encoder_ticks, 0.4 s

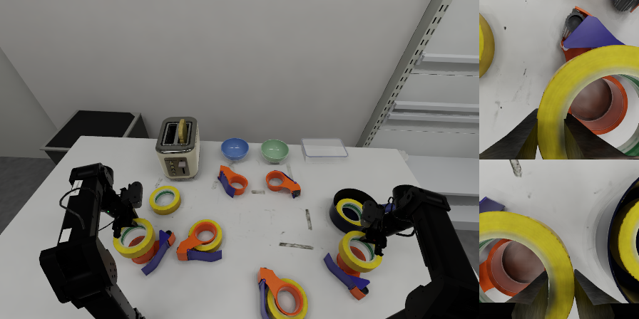R joints -18 95 86 -81 -16 -82, 291 -361 99, 11 26 -96, 91 -42 -1, 21. L joints 23 99 91 -84 16 102, 298 384 112, 6 -27 -96, -97 -26 1, 21. Camera -65 38 802, 70 2 -72, 4 -100 2
1844,3133,3028,1131,1865,1110,21,2315,3172,3089,1089,2232,3204,21

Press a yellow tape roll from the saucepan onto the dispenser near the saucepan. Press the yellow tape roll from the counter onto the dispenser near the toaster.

1845,3133,3028,1130,1864,1110,0,2328,3168,3054,1109,2240,3222,0
